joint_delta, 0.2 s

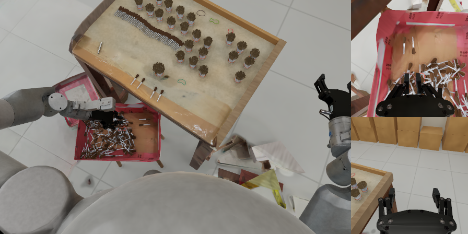R joints 11 11 0 -116 9 53 7, 568 -231 199, 95 15 -27, 16 -99 1, 69. L joints -71 84 131 -87 -48 -21 -29, 286 366 -114, 33 -59 -74, -88 -48 -1, 12. Camera 114 41 791, 29 13 -95, 42 -91 0

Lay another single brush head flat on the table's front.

L528471511523471450520501
